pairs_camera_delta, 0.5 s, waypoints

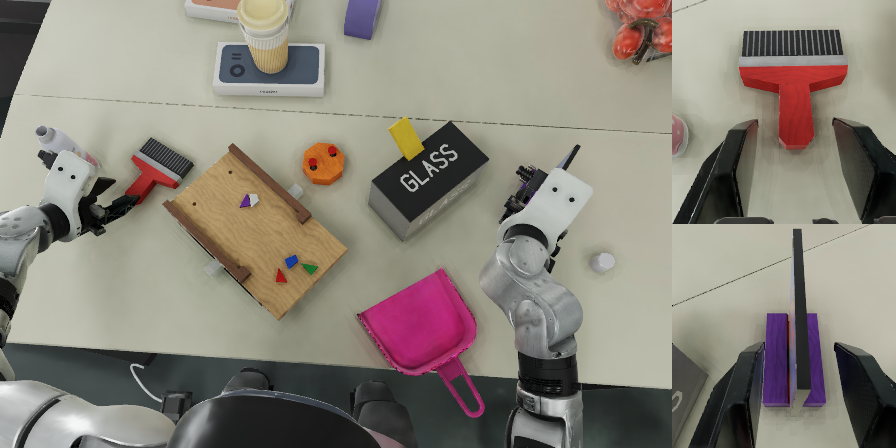R 275 -33 677, 49 -52 71, 83 53 -18, 37. L -312 -51 747, 43 -40 81, 84 52 -19, 41. Camera 728, 0 -35 -94

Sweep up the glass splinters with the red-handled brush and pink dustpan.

R: position x=-25 y=+24 z=-34 rotation rx=+0.9 ry=-1.3 rz=-3.0 grip=+1 | L: rotation rx=+0.1 ry=+0.0 rz=+0.0 grip=+1
